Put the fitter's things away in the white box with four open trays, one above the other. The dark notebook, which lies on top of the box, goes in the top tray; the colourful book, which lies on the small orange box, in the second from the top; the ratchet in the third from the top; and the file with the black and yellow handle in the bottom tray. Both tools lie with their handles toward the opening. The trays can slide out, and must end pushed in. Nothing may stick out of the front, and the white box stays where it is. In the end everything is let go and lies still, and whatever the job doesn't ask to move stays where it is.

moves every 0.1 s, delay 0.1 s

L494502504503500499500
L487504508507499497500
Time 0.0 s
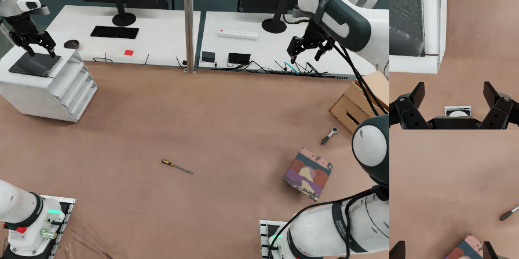C557 R604637415506600498599494510088e600580297 L347646436500600493599499488088e340580321

L474508516514499494500
L464510520520499492500
L453512522526499488500
L448512521531499485500
L445513521533499484500
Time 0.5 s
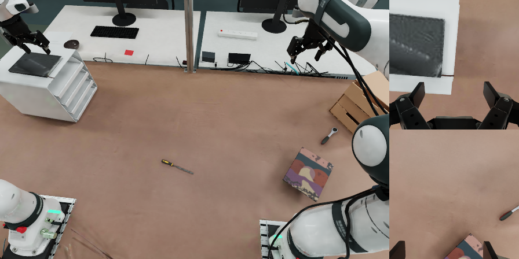C557 R604637415506600498599494510088e600580297 L332651449507598518599494490088e336579317

L444514520534499484500
L445515522534499485500
L446515525534498486500
L450513525532498488500
L452512527530498490500
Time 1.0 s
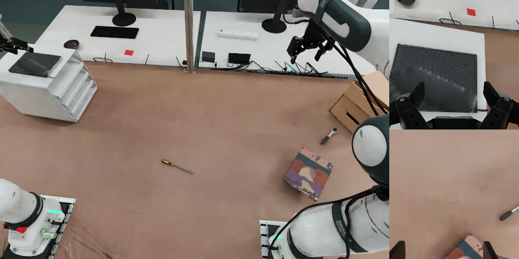C557 R604637415506600498599494510088e600580297 L309656459526577558597478486088e332578313

L459512528525498493500
L462512528521497495500
L469513525516498497500
L475511523512499498500
L479512520508500499500
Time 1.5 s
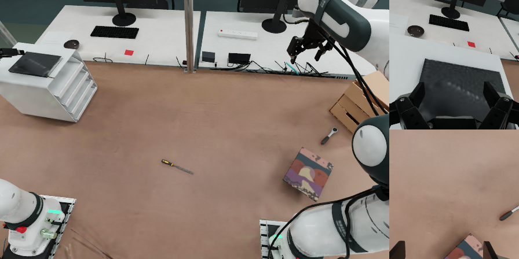C557 R604637415506600498599494510088e600580297 L296663465530557577595473483088e331580321

L480513517506501500500
L483512514504501500500
L485511512504501500500
L490505510503501500500
L494499509503501501500
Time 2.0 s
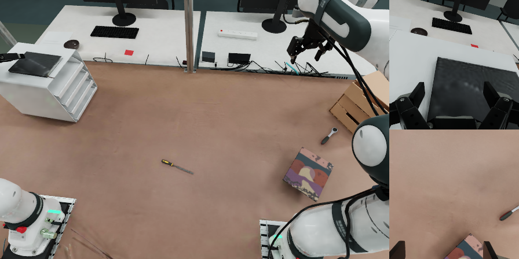C557 R604637415506600498599494510088e600580297 L291670467530555578595473483088e332582328

L496495508503501501500
L498492508504501500500
L498493507504501500500
L498494506503501500500
L498496505
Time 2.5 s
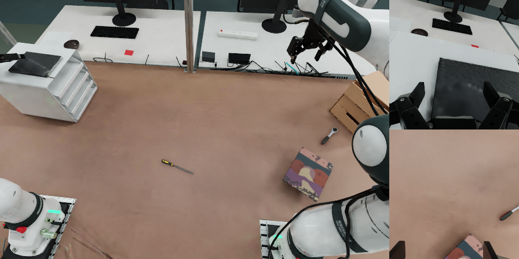C557 R604637415506600498599494510088e600580297 L290669468530554579595474481088e332583330

L498498504
L499499503
hold
hold
hold
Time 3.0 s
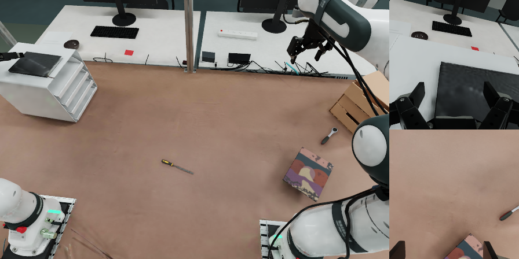C557 R604637415506600498599494510088e600580297 L290669470531553579595474481088e332583331

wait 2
L501502499
L501506499
L501507499
L501510499
L501511498
L501510498
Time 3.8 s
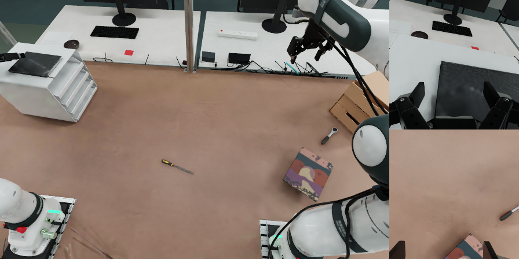C557 R604637415506600498599494510088e600580297 L290670470530553579595474481088e332584332

L501510498
L500511497
L500510497
L500511497
L500511497
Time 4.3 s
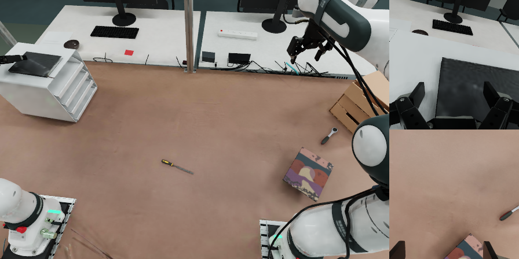C557 R604637415506600498599494510088e600580297 L290674470530553579595474481088e333585334

L500510496
L500511496
L500514495
L500516495
L500500500500500500500
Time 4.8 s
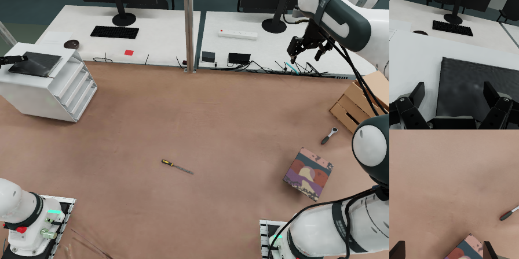C557 R604637415506600498599494510088e600580297 L290674471530552580595475481088e333585335

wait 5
L508501497
L516501495
L523501493
L528500490
L533500486499498499500
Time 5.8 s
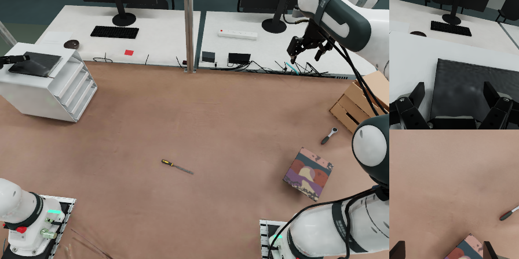C557 R604637415506600498599494510088e600580297 L293674472531552580595475480088e333585334

L536500482
L537500480499498498500
L541500478
L540500478
L538500479499500498500
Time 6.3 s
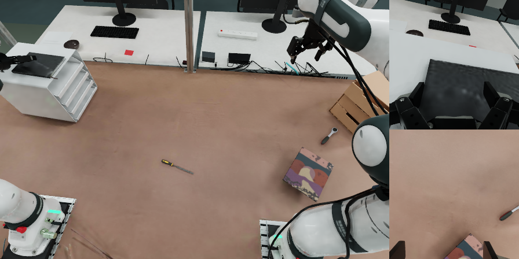C557 R604637415506600498599494510088e600580297 L302674471529553580595475482088e335583330

L529500481
L522500484
L516501485
L513500487
L512500487
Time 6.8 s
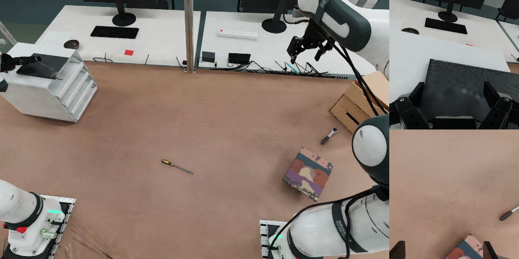C557 R604637415506600498599494510088e600580297 L307674469529553580595475482088e335582327

L512500487
L511500488
L509500490
L505501494
L502501498
hold
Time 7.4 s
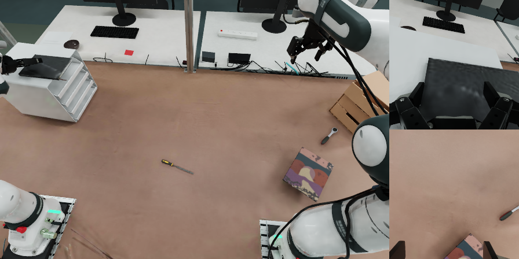C557 R604637415506600498599494510088e600580297 L310673465530553579595473482088e334581323

L498501503
L497501504
L497501504
L492498504
L486494505
L485492505495501502500
L484489505490502503500
L485485505481503503500
L486481505474503504500
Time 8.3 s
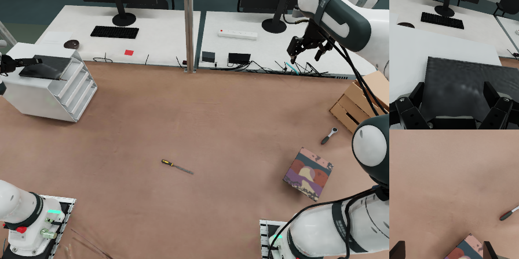C557 R604637415506600498599494510088e600580297 L310673464531560573595474481088e334580323

L488478505469504505500
L489478504466505505500
L488482502463504507500
L484487503461504509500
L500493502464501516467
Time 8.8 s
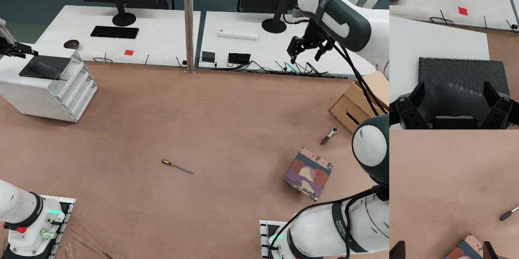C557 R604637415506600498599494510088e600580297 L313663462536584541593470481088e335581326

L517496501467499523467
L542497496472496530468
L561492491476495534484
L568487487480495536500
L566484485482495536500
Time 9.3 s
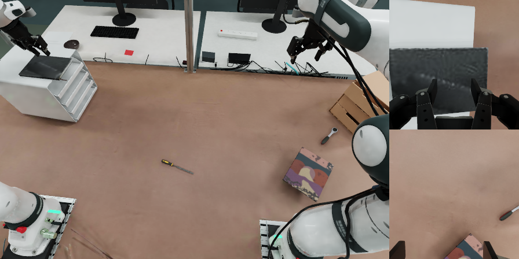C557 R604637415506600498599494510088e600580297 L336660459508599509598493484055e344585333

L552487487485494538500
L539491492488494539500
L524498500493493542500
L515502504497494543500
L503507509502494544500
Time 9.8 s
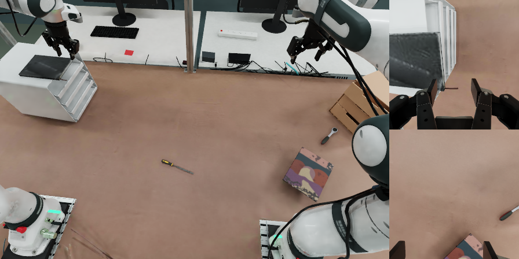C557 R604637415506600498599494510088e600580297 L361659451468595495593531481055e358589336

L495509510506495544500
L487510511509496544500
L483510511511497544500
L480510510512498545500
L480511508513499545500
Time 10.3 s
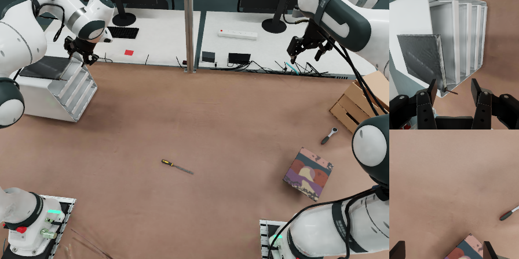C557 R604637415506600498599494510088e600580297 L365667452428569502568571482055e374597340

L480510508514500545500
L482508508515500544500
L484504509515500542500
L486501510514501540500
L483496511513501534500
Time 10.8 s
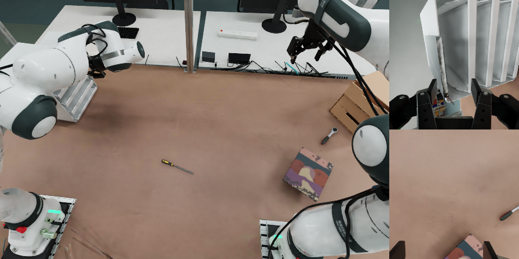C557 R604637415506600498599494510088e600580297 L363677452405530511529595488055e387608342

L480491512512501529500
L473486513511500522500
L468482513510500517500
L461480512509500512500
L457481512509500509500
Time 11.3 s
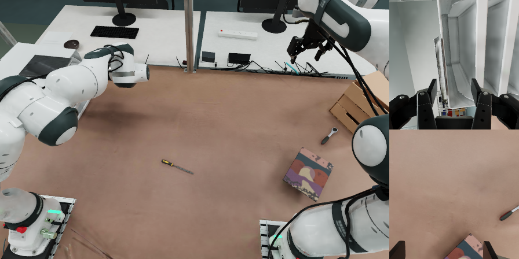C557 R604637415506600498599494510088e600580297 L357680453401508513507599493055e393617344

L460483512508501507500
L464485512507502506500
L474486510506502505500
L483485508506502504500
L489484508506502504500
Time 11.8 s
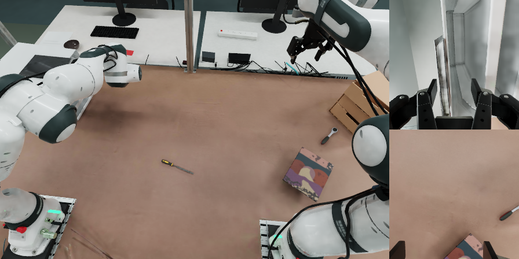C557 R604637415506600498599494510088e600580297 L348680454401506511505600494055e392617346

L491484508507503504500
L491484508506503504500
L491485508506503505500
L491488506505502504500
L493492504504501502500
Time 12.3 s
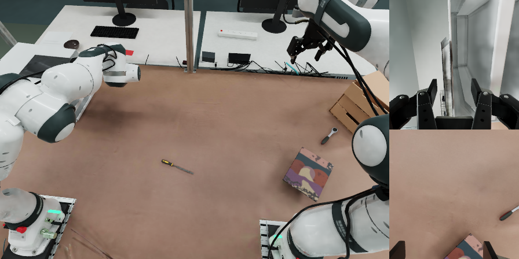C557 R604637415506600498599494510088e600580297 L346677456401503513502600498055e392616345

L496496502
L499498501
hold
hold
hold
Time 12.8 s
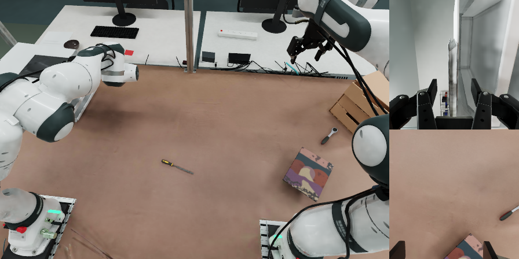C557 R604637415506600498599494510088e600580297 L345676457401502514502600500055e391616345

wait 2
L502500500
L502500500499500500460
L502500500499500500460
L501500500499500500460
L501500500499500500462
L500500500499500500478
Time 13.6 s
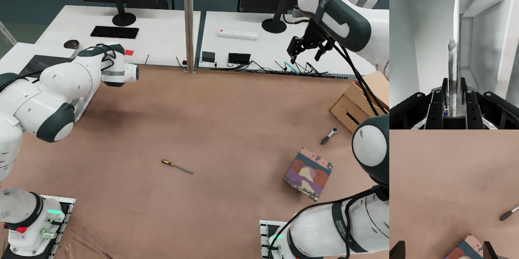C557 R604637415506600498599494510088e600580297 L346676457401501514501600500014e391616345

L500502500499499500486
L500501500499499500486
L500501500499499500486
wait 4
L506494499
L511488498
L530487493500500500490
L549487487501501500490
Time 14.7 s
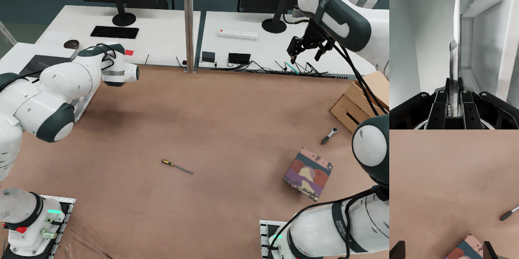C557 R604637415506600498599494510088e600580297 L347675457401502515502600498014e392616344

L572488479501501501490
L587489474502502501490
L590490473502501502490
L588492475502501503490
L575495480502500504490
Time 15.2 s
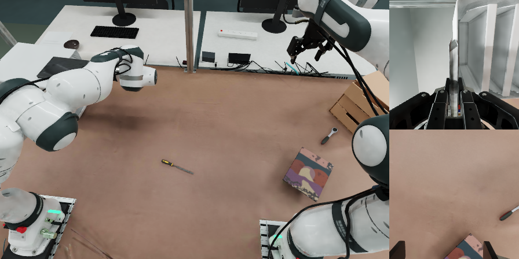C557 R604637415506600498599494510088e600580297 L376674448402504520503600497014e397618340

L564499485503499504490
L544509491503498503490
L529518495502498501490
R499508494499502497472 L511525499502497500490
R498517487498505494472 L500527500502497500490
